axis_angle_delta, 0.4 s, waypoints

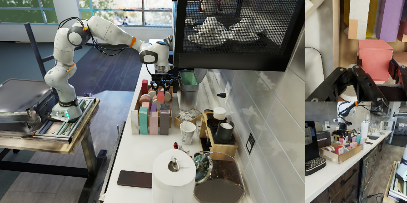R 645 43 155, 1 -2 -100, -100 -8 -1, 44. Camera 729 -1108 862, -10 83 -55, 99 12 0

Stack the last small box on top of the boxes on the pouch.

position: 1.7 -6.0 0.3; rotation: 0.41 0.19 -0.89 2.8; gripper: 0.4
